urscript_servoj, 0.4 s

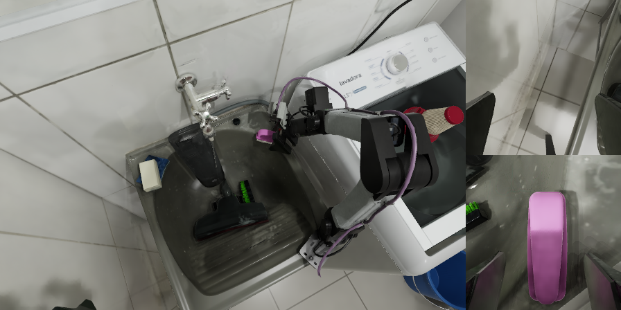R joints -39 100 47 -15 -48 -60, 319 -351 24, 66 42 -62, 52 -85 -2, 68. L joints 15 57 75 -51 13 8, 272 272 317, 84 0 -54, 0 -100 0, 87. Camera 150 18 781, 27 -28 -92, -72 -70 0
servoj([-0.6754, 1.7475, 0.8227, -0.2610, -0.8337, -1.0409]) # right
rq_move(56) # right
servoj([0.2702, 0.9973, 1.3088, -0.8949, 0.2247, 0.1458]) # left
rq_move(0) # left

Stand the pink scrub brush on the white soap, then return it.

servoj([-0.6694, 1.7456, 0.8215, -0.2428, -0.8323, -1.0327]) # right
rq_move(58) # right
